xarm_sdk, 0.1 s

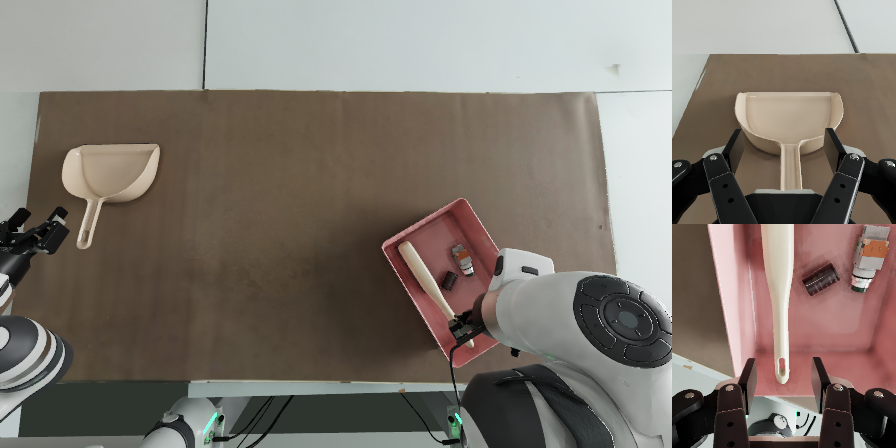R 345 -263 191, -17 -9 -98, 49 -87 -1, 45. L 555 603 177, 85 1 -52, 1 -100 -1, 75. Camera 456 -1 756, 12 0 -99, -1 -100 0
right.set_servo_cartesian([345.4, -263.0, 191.1, -179.5, 11.2, 29.4])
right.set_gripper_position(434)
left.set_servo_cartesian([555.4, 603.1, 177.4, -179.5, -58.4, 0.3])
left.set_gripper_position(728)

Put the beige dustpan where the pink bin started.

right.set_servo_cartesian([335.4, -263.9, 202.0, -179.3, 10.0, 30.9])
right.set_gripper_position(428)
left.set_servo_cartesian([550.3, 594.7, 170.4, -182.0, -57.2, 2.4])
left.set_gripper_position(724)
